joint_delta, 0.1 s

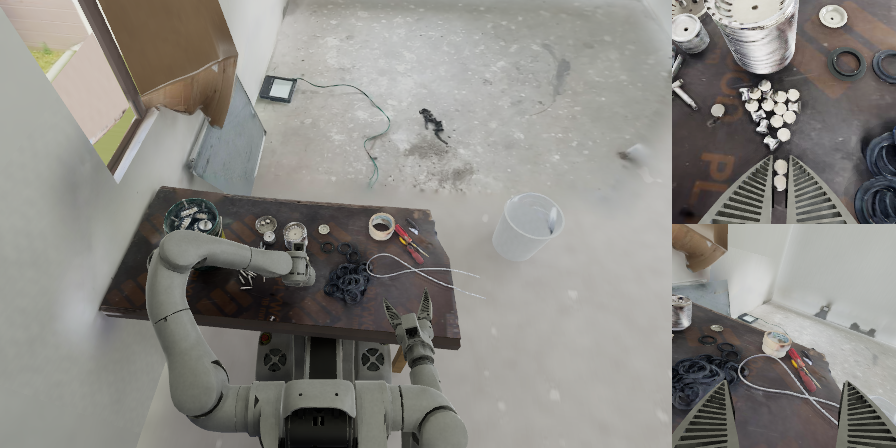R joints -153 17 3 -166 -29 -18 28, 368 -255 177, 93 2 -36, 13 -94 30, 119. L joints -25 29 136 -117 -159 -6 50, 504 78 23, 34 0 -94, 0 -100 0, 14. Camera -146 -13 1354, 55 -2 -83, -1 -100 2

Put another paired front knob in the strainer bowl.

L480511495492489516506496
